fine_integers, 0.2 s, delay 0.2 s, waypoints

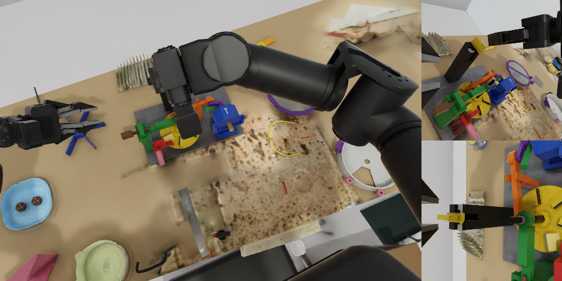R 577 -16 235, 61 -2 -79, 3 100 0, 25. L 541 182 230, 13 -84 -52, -78 24 -58, 25. Camera 167 39 822, 33 -14 -93, -38 -92 0
57735,-1568,23453,296,24858,-162,2501,54105,18203,23045,11643,-22021,13169,2474

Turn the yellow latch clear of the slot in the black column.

57966,-1015,22853,491,24877,-220,2614,54050,18277,23124,11630,-22024,13148,2524
